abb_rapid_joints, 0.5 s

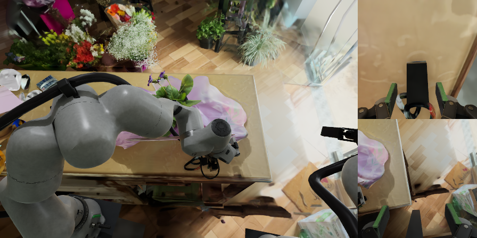R joints -3 -63 -7 -159 -4 126 -4, 351 -442 411, 49 -1 -87, 0 -100 1, 85. L joints -32 34 -23 -117 23 146 0, 334 -99 21, -1 0 -100, -93 -36 0, 61. Camera 11 -18 976, 47 9 -88, 18 -98 0
T_ROB_R: MoveAbsJ [-2.5,-62.7,-7.2,-159.4,-4.0,125.8,-4.0], vmax, fine, tool0;
T_ROB_R: g_MoveTo 85.1;
T_ROB_L: MoveAbsJ [-31.8,33.9,-22.8,-117.0,23.3,146.3,-0.2], vmax, fine, tool0;
T_ROB_L: g_MoveTo 60.7;

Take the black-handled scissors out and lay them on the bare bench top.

T_ROB_L: MoveAbsJ [-32.0,34.5,-22.5,-116.9,23.5,146.8,-0.3], vmax, fine, tool0;
T_ROB_L: g_MoveTo 16.1;
